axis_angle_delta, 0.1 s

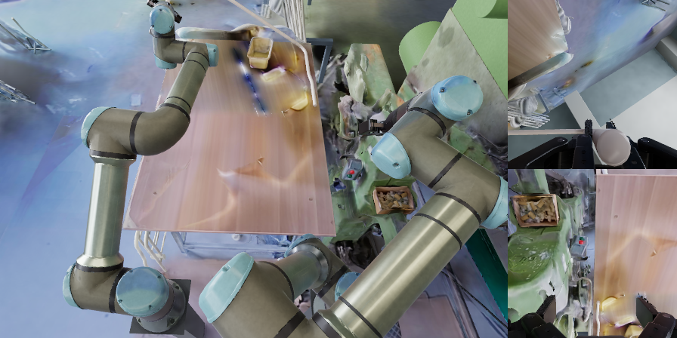R 374 -337 462, 48 1 -88, 0 100 1, 88. L 1031 372 427, 91 22 -36, 1 84 55, 18. Camera -167 2 1084, 56 0 -83, 3 -100 2

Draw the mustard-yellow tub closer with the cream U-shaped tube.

left position: 0.0 0.9 -1.5; rotation: -0.96 0.27 0.00 1.6; gripper: 0.0
